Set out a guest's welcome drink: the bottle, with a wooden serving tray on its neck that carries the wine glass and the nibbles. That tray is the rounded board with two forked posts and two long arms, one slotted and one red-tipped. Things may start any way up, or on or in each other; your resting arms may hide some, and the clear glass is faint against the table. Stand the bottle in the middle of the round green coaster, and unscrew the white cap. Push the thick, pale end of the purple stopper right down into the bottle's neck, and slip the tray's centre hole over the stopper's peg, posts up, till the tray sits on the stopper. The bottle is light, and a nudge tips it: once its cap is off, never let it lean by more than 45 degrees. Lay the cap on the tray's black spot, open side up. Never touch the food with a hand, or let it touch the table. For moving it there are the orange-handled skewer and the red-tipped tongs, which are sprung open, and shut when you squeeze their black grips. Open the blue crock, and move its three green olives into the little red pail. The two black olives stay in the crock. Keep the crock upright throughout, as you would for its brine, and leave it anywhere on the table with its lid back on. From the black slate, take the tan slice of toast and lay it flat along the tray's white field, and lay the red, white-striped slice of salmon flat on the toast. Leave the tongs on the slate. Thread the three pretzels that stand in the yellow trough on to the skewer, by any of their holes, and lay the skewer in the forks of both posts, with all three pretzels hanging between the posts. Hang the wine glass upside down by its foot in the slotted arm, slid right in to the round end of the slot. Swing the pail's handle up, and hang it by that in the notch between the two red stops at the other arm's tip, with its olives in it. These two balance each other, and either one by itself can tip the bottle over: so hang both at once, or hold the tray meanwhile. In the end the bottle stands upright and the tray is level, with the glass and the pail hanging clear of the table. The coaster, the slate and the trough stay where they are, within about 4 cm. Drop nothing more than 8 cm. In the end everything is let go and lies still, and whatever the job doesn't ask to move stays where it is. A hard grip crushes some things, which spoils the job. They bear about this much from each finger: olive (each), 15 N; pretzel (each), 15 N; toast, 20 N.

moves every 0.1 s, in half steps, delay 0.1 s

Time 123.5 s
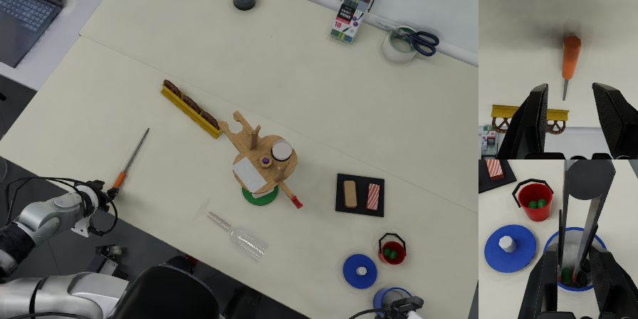C572 R583716240547559566583498444023e537667174 L424727306521582553407500537034e396666247

R500500500500500500491
R504496503
R507490505
R510476506
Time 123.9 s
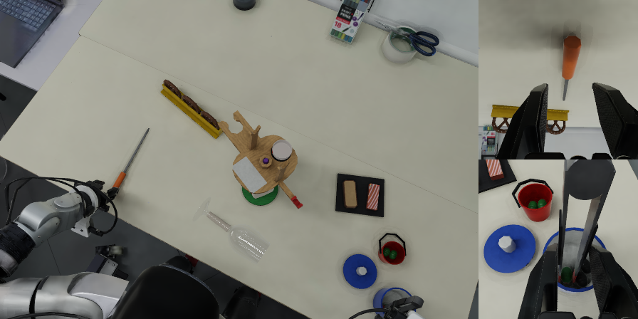C572 R583716240547559566583497444023e538667175 L424727306521582553407500537034e396666247

R513462507
R510446506
R505436506
R504426507
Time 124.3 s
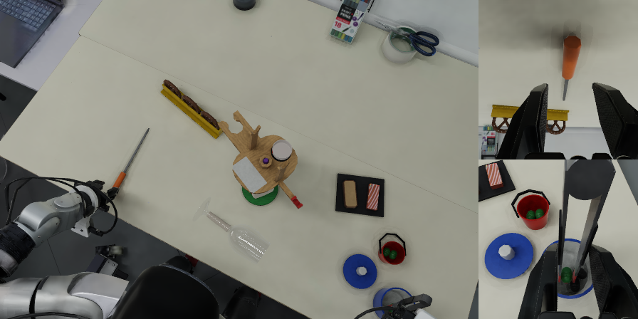C572 R585710240547559565582496444023e538665175 L424727306521582553407500537034e396666247

R501422511
R500444509
R499468507
R498488505
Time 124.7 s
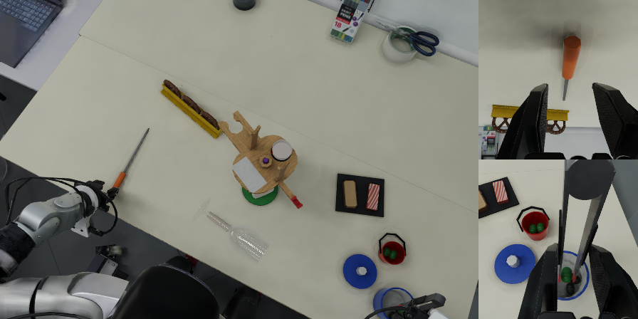C572 R586700241547558566583496444023e538662175 L424727306521582553407500537034e396666247

R499494503
R499496503
hold
hold
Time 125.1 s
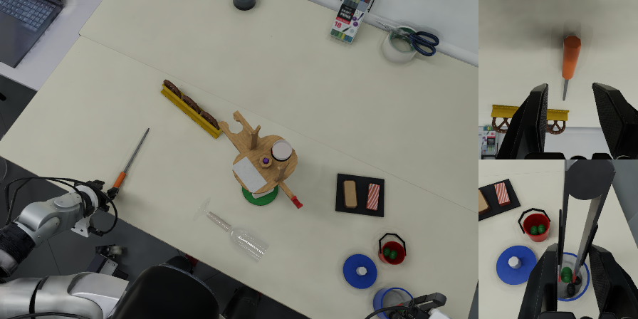C572 R586699241547558566583497444023e538661175 L424727306521582553407500537034e396666247

hold
hold
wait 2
R497496517509496495490
R497494533515492490490
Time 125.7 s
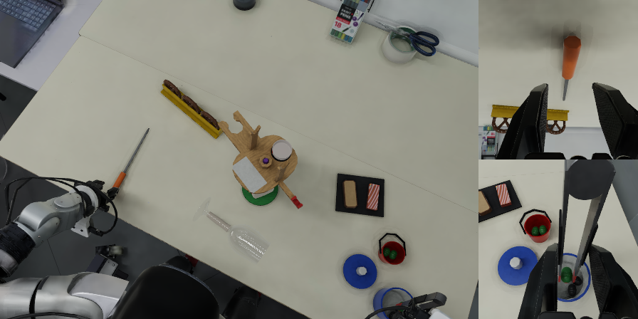C572 R585699241547558567583498444023e538661175 L424727306521582553407500537034e396666247

R504500556524486490490
R514510567527480491490
R518508576521482494490
R518508571513488495490
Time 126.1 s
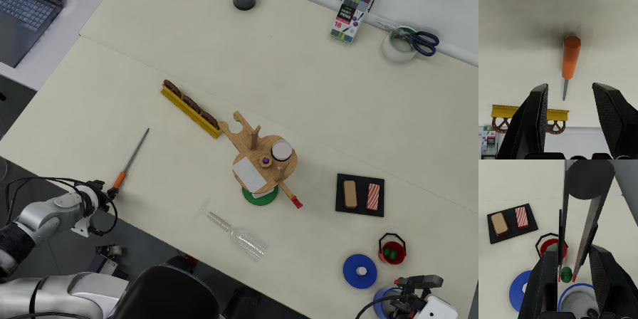C572 R586697253542545579588502452023e542664179 L424727306521582553407500537034e396666247

R513506565505492497490
R506512555498500496490
R501518547491506496490
R499516530492506497490
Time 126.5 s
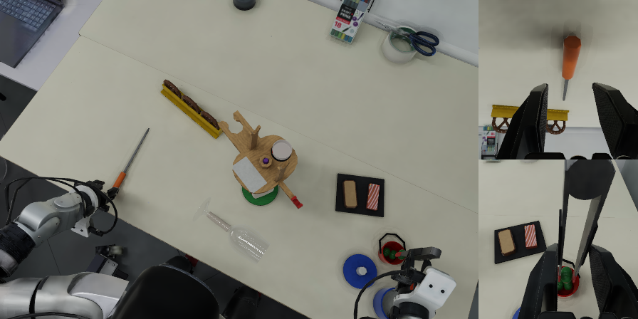C572 R587698265538541583591500458023e548663187 L424727306521582553407500537034e396666247

R501526511496504500490e508508516
R504532498e504522503
R504536495
R504540491492502497490
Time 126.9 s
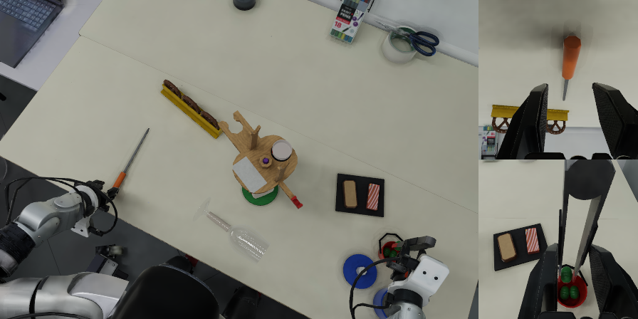C572 R586701269539542582590500456023e550663191 L424727306521582553407500537034e396666247

R504522495
R504516498
R504514498
R504516500
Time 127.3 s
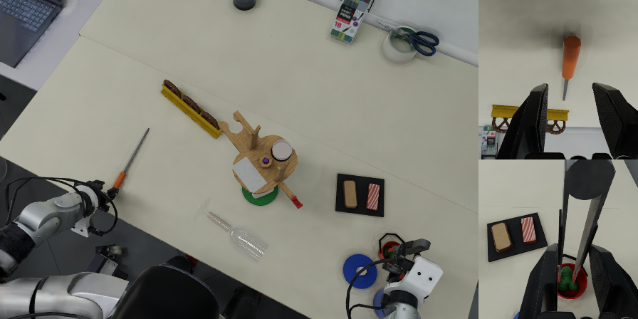C572 R586705268540544580590500456023e550665192 L424727306521582553407500537034e396666247

R504516500
R504512500
R504506498
hold
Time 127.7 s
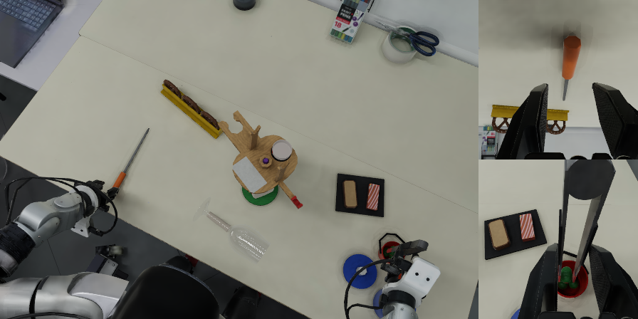C572 R587708267540544580590500455023e550667192 L424727306521582553407500537034e396666247

R502496504501500497514
R502496504
R502496504501500497496
R501500502501500497488
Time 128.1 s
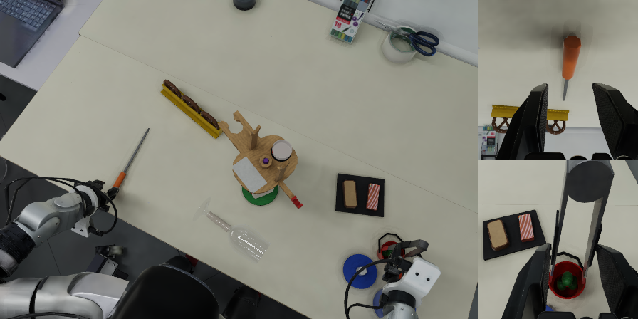C572 R587708268541544580589499455034e550667192 L424727306521582553407500537034e396666247

R500500500501500497492
hold
hold
hold
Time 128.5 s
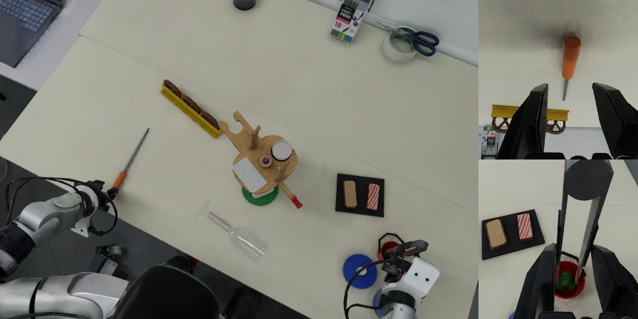C572 R587708267541543580589498455026e550667192 L424727306521582553407500537034e396666247

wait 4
R501472502
R499446503
R504428507509498500500
R507422514520496499500
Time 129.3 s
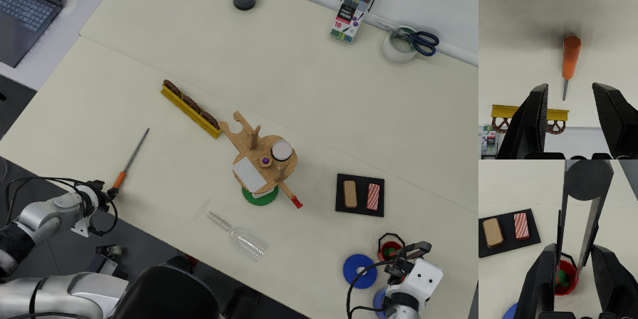C572 R588705266542545579589495455026e550663191 L424727306521582553407500537034e396666247

R489460528523490506505
R469506536518486518505
R471528526509490518500e507530510
R467546523496490518500e508536512
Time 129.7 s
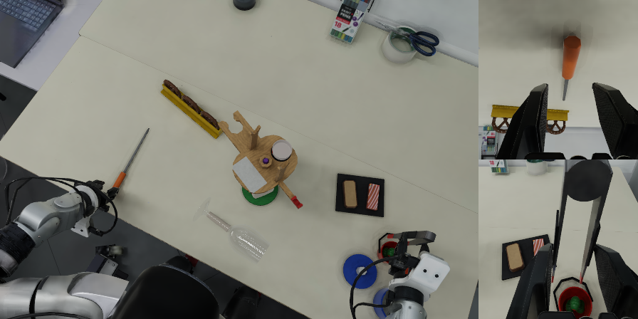C572 R585696272536535586592502461032e550662192 L424727306521582553407500537034e396666247

R461550533486486516500
R450548548481480516500
R451556550476480514500
R455556552473480509500
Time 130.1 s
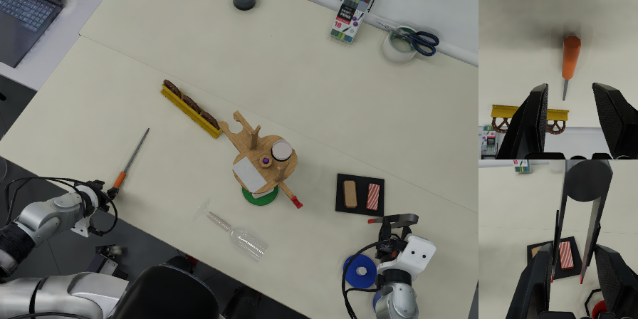C572 R577699281523538590595512471032e553669197 L424727306521582553407500537034e396666247

R456550558473478505500
R471544531478486505500
R479538533478484500500
R481526543480480497500
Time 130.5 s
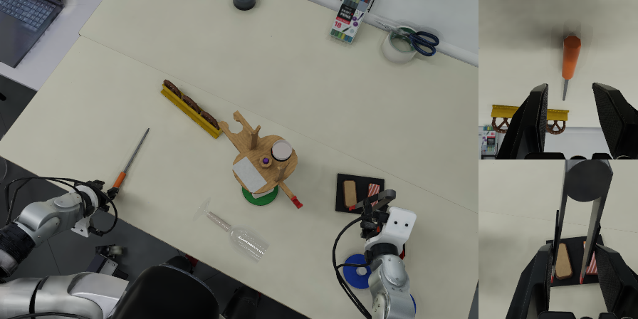C572 R571704291512547587597511480032e555675207 L424727306521582553407500537034e396666247

R479520556481478494500
R488528533482486496500
R493526526486488494500
R495516525487488493500
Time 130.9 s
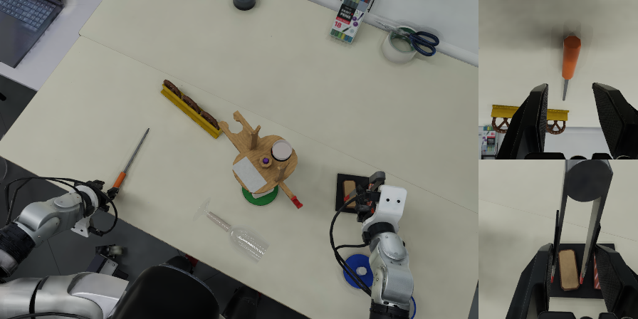C572 R568706299505553585599507490032e555676217 L424727306521582553407500537034e396666247

R496510527490488494500
R496510522490490494500
R496510518493492495500
R494506519494492496500
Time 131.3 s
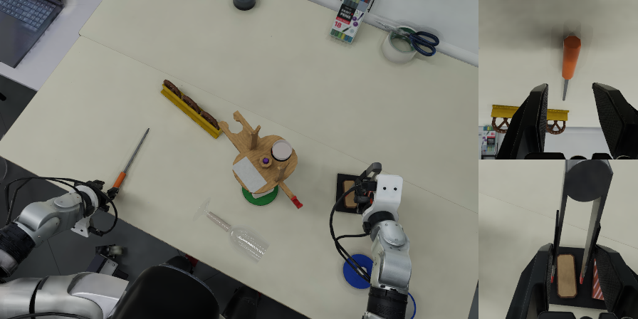C572 R569707303503556583600503495032e555676223 L424727306521582553407500537034e396666247

R494504519495492496500
R492504520495492496500
R495502516495492496500
R493500513496494497500
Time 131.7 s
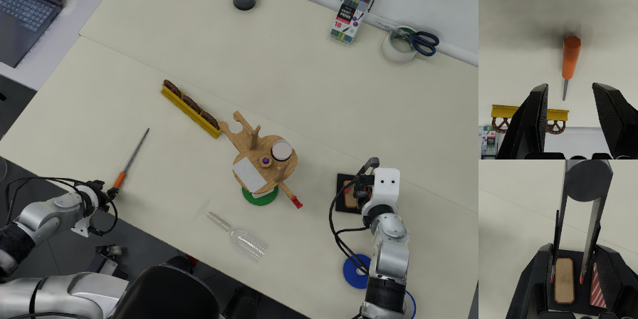C572 R569708306502559581600500498032e554676226 L424727306521582553407500537034e396666247

R493498508
R491496505
R489496505
R489496505
R490494507
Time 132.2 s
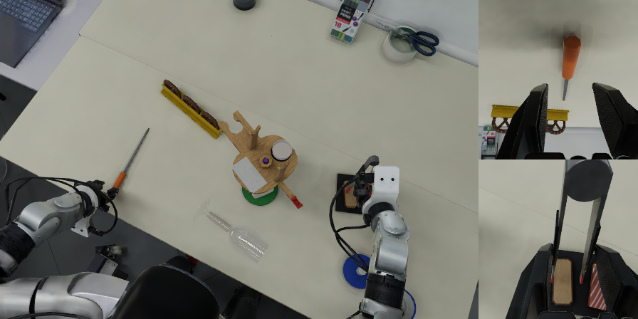C572 R569709307501560580600499499032e554675228 L424727306521582553407500537034e396666247

R491496505
R495498503
hold
hold
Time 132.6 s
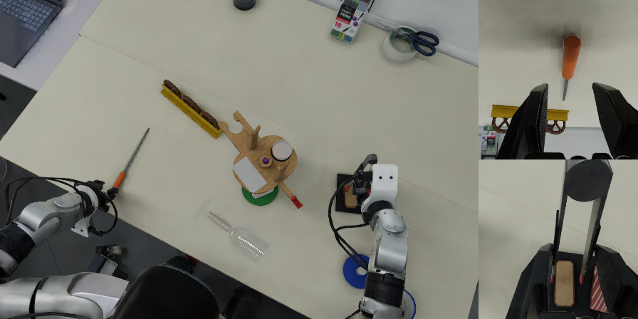C572 R568708308501560580600499500032e554675229 L424727306521582553407500537034e396666247

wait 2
R500510500
R500522500499498503500
R502526499
R505524497
R505520497
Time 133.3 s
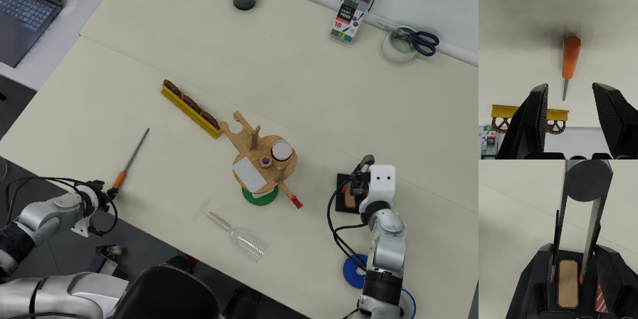C572 R567711308498560580600501502032e553676229 L424727306521582553407500537034e396666247

R504520498
R504522498
R505522497
R504514500
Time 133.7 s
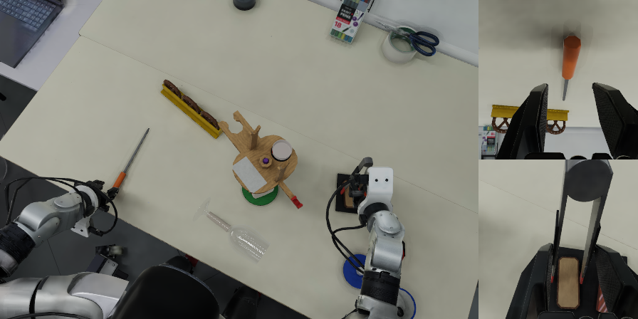C572 R567714308498560580600501502033e553678229 L424727306521582553407500537034e396666247

R506508499
R504504498
hold
R502502499502500499487
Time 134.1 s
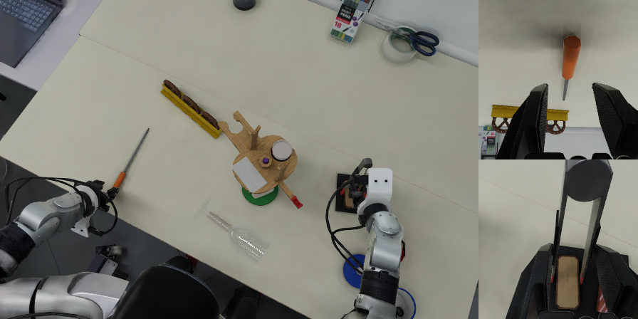C572 R568715308498560580600501501033e553678229 L424727306521582553407500537034e396666247

R502502499502500499487
R502500499501500497491
R502500499499502498491
R502502499500502500491
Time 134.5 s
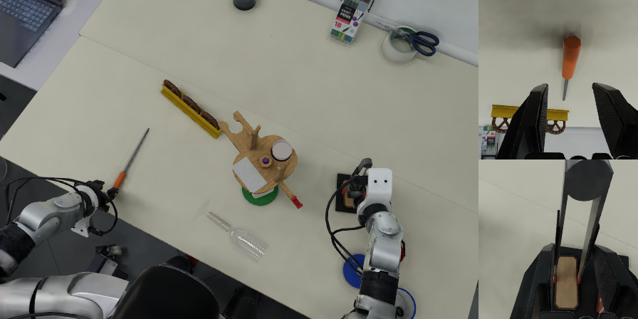C572 R567715308498559580600500502029e553679229 L424727306521582553407500537034e396666247

R504502498
hold
R501486497
R501470497
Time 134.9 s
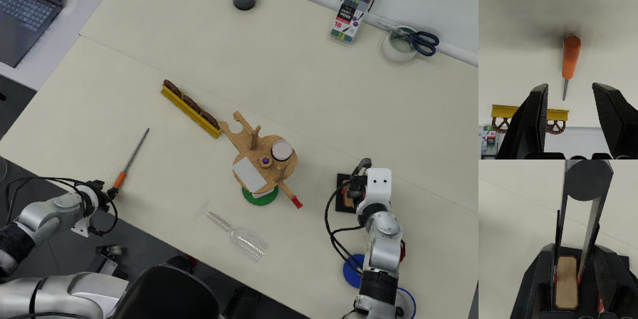C572 R568715308499560580600500502029e553678229 L424727306521582553407500537034e396666247

R499458498
R496448505
R496464505
R496482502
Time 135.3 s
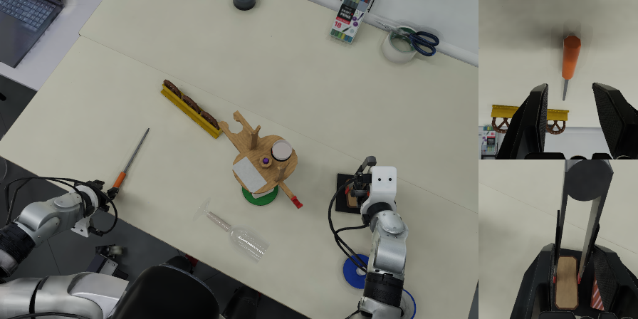C572 R568710307500560580600499501029e553676228 L424727306521582553407500537034e396666247

R496492505
R497490504
R497492504
R497492504
R497492504
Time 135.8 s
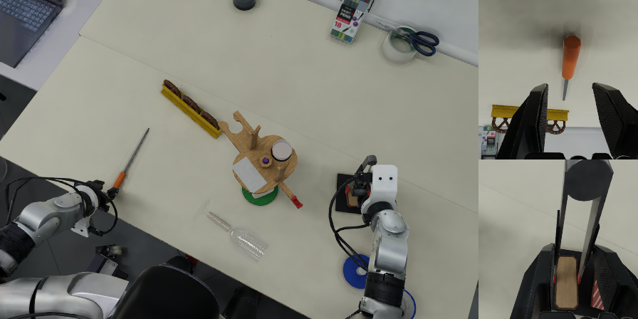C572 R568709307499560580600500501029e554675228 L424727306521582553407500537034e396666247

R499494503
R499496503
hold
hold
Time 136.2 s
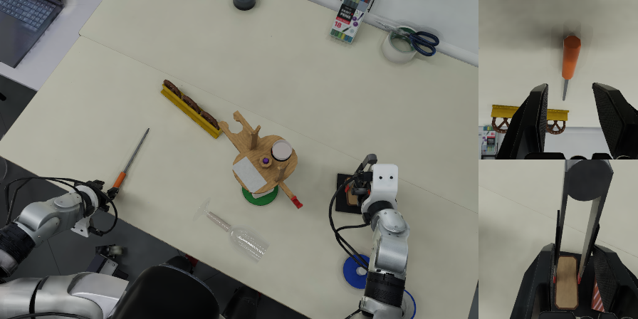C572 R568708308499560580600500501029e554675229 L424727306521582553407500537034e396666247

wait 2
R486474507
R471446514504502500490
R453416522507502501490
R443402525509502500490
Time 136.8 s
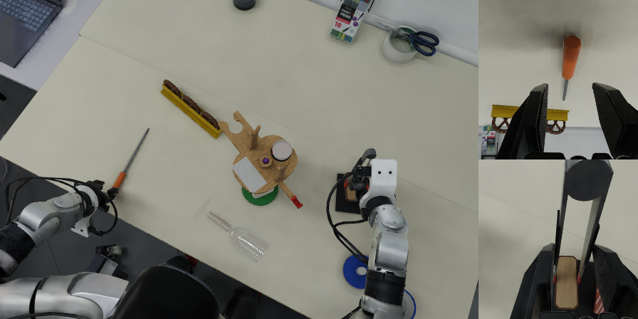C572 R565702309500558581600500500029e554673230 L424727306521582553407500537034e396666247

R438396523507500501490
R432398521507498501490
R429402518505494502490
R429404516507492501490
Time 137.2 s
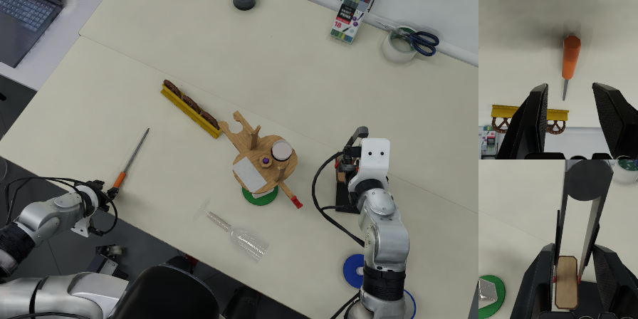C572 R557685314501554584600499499029e553668233 L424727306521582553407500537034e396666247

R429406511507492501490
R432408508505492502490
R428408505505488502490
R428410503504484500490
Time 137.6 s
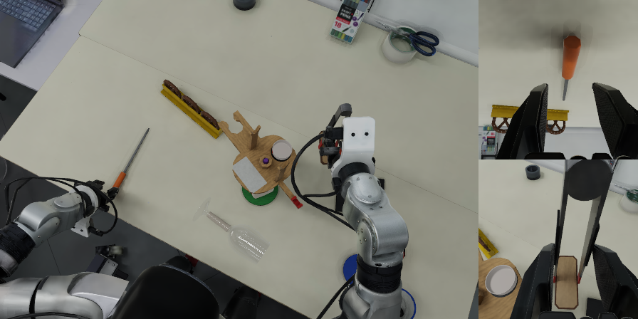C572 R542663317496547588600498505029e549658240 L424727306521582553407500537034e396666247

R425416498506480499490
R423420494505478497490
R419426487504472498490
R413428484503468496490
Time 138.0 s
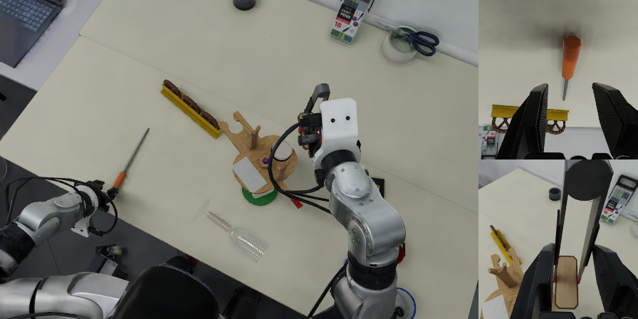C572 R531647316488542590599496515029e545649243 L424727306521582553407500537034e396666247

R419448478502466495490
R423462476501466493490
R429484471498462492490
R430498468495460491490
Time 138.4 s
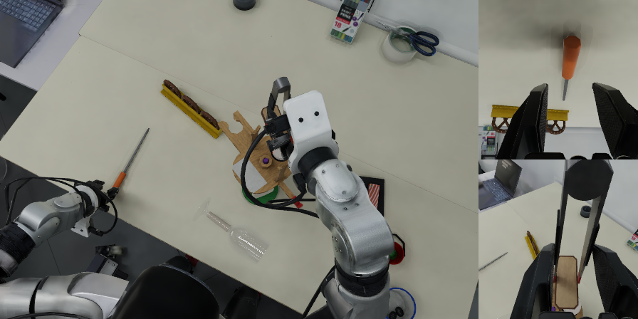C572 R513632311465537586591493540029e539640243 L424727306521582553407500537034e396666247

R445534467490464489490
R453554470487468488490e517510489
R469554478489478492490e517512489
R478568489487486496490
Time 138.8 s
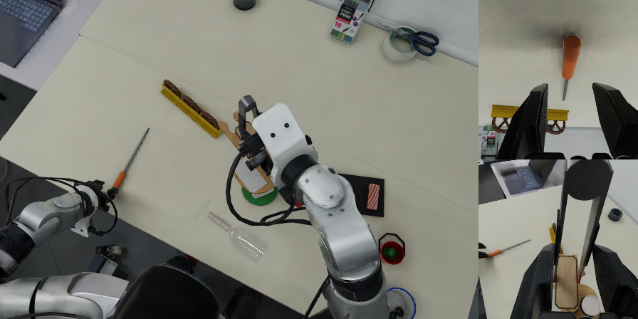C572 R503636305450543575580491559029e539639243 L424727306521582553407500537034e396666247

R487580497485492497490
R496584500484496495490
R497556499489498496490
R502544504490502498490
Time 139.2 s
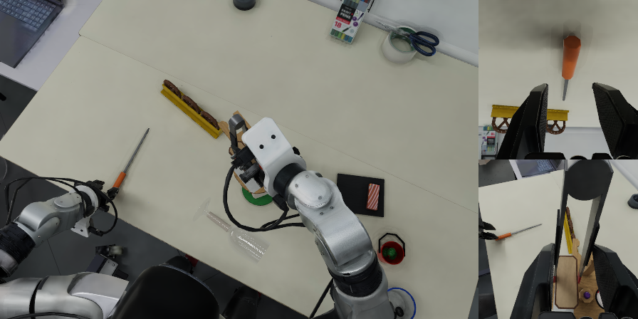C572 R501648303446550568576494565029e543644242 L424727306521582553407500537034e396666247

R506542508490504498490
R507544510490506498490
R505540509491504500490
R502534508493504499490
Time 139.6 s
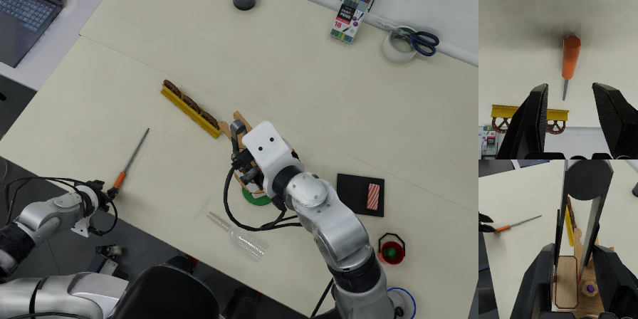C572 R502654303448554566577496563029e544646243 L424727306521582553407500537034e396666247

R502528508494502501490
R501526506494502501490
R501526506494502501490
R501526506495502498490
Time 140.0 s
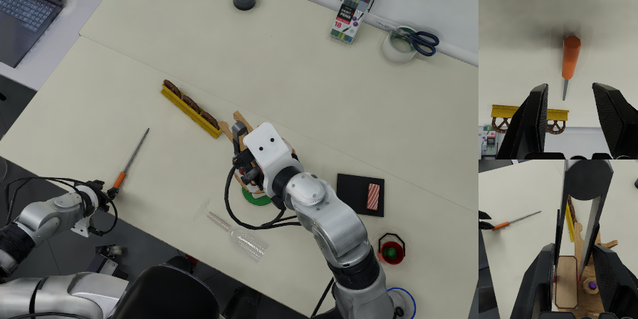C572 R502658304449556566578497562029e544648243 L424727306521582553407500537034e396666247

R501524506495502498490
R501518506
R500514504
R500510504
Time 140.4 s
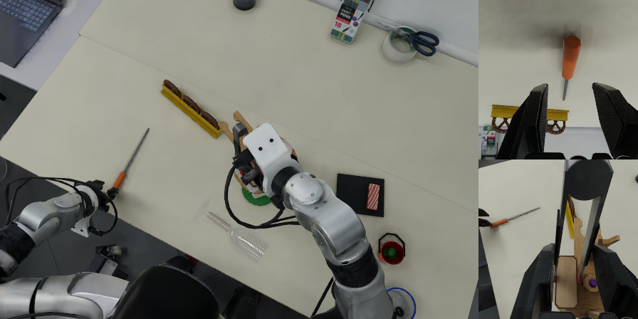C572 R502660304450557565578498562029e544649243 L424727306521582553407500537034e396666247

R500510504
R500508504
R500508504
R502506504
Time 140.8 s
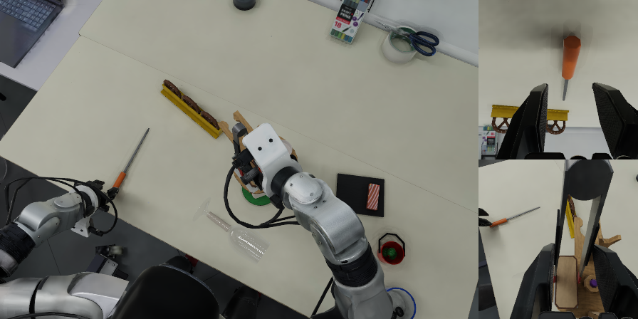C572 R502661304450558565578498562029e544649244 L424727306521582553407500537034e396666247

R502504504
hold
hold
hold
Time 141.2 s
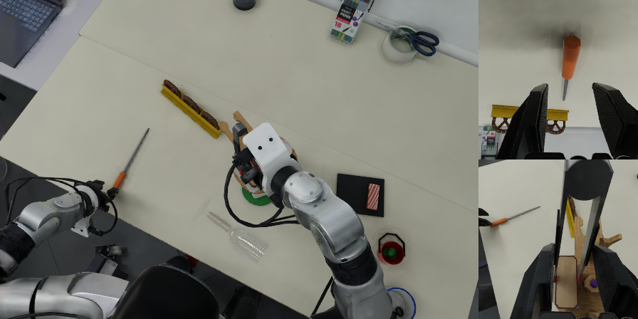C572 R502661304450558565579499562029e544650244 L424727306521582553407500537034e396666247

hold
R503510501
R503520501
R502518499502502499490
R502510499
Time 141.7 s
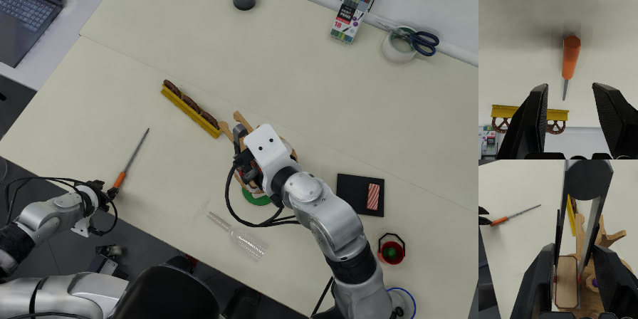C572 R502663304450558564579500562029e545651244 L424727306521582553407500537034e396666247

R499508498
R495508496
R496508497
R498508496
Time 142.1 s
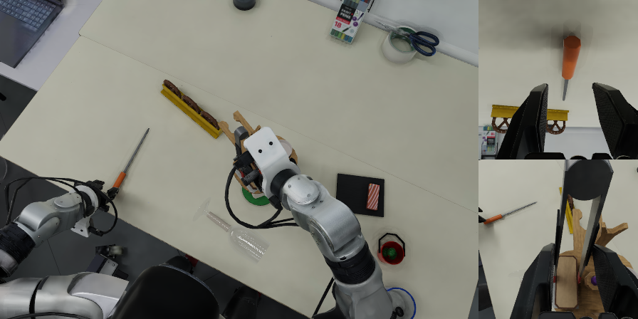C572 R503667305452559565580498560029e546653244 L424727306521582553407500537034e396666247

R496508497
R498502496
hold
hold
